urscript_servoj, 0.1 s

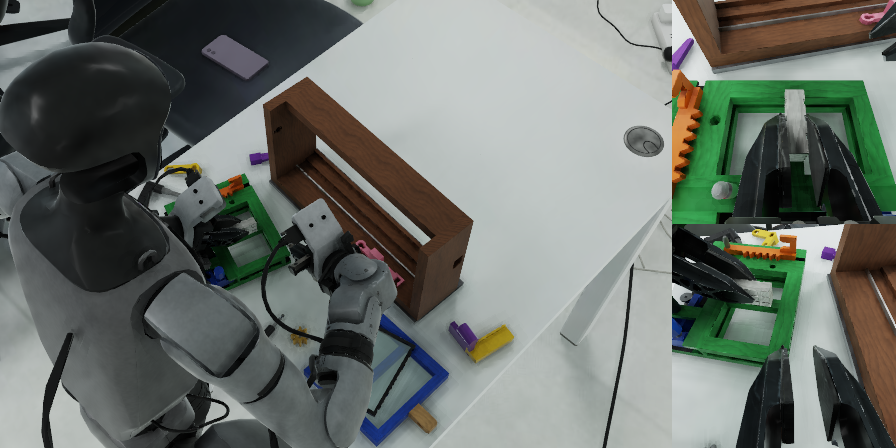R joints -22 -32 26 -7 11 20 54, 241 -12 64, 12 85 -51, 99 -14 0, 16. L joints 11 45 -38 -41 -31 22 36, 206 75 46, 82 -28 -50, -32 -95 0, 13. Camera -168 -475 1054, 40 38 -84, 69 -72 0
servoj([-0.3890, -0.5633, 0.4489, -0.1270, 0.1924, 0.3489, 0.9397]) # right
rq_move(205) # right
servoj([0.1928, 0.7837, -0.6685, -0.7076, -0.5467, 0.3889, 0.6277]) # left
rq_move(215) # left

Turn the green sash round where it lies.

rq_move(204) # right
servoj([0.1923, 0.7830, -0.6721, -0.6827, -0.5394, 0.3696, 0.6096]) # left
rq_move(255) # left
